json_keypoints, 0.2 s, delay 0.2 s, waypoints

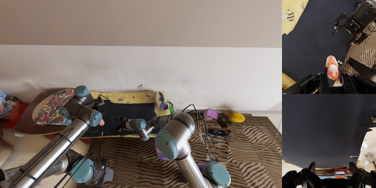R 354 301 124, 21 81 -55, -97 25 0, 87. L 349 407 282, -1 1 -100, -88 -47 0, 30. Camera -49 54 1049, 64 1 -77, 2 -100 0
{"right": {"points": [328.0, 204.2, 189.8, 405.7, 287.6, 124.2, 301.9, 314.9, 123.9]}, "left": {"points": [349.1, 406.5, 401.5, 326.5, 395.9, 281.5, 370.6, 419.1, 281.5]}}

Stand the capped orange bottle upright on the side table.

{"right": {"points": [327.5, 204.6, 189.3, 405.7, 287.4, 123.7, 301.9, 315.4, 123.4]}, "left": {"points": [348.6, 430.8, 412.3, 339.7, 425.8, 292.3, 356.7, 436.3, 292.2]}}
